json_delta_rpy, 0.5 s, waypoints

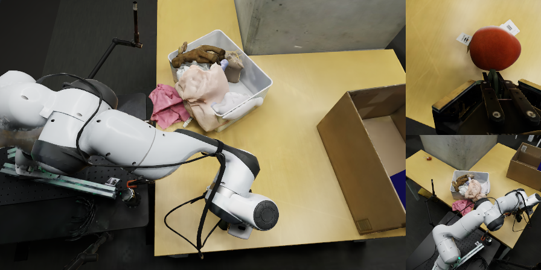R 648 -223 67, -11 31 -94, 92 39 2, 18. Camera 524 -421 1017, 4 44 -89, 100 -8 1

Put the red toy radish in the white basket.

{"arm": {"position": {"x": -11.3, "y": 2.2, "z": 20.1}, "rotation": {"roll": 0.6, "pitch": 1.5, "yaw": -0.4}, "grip": 0.00}}
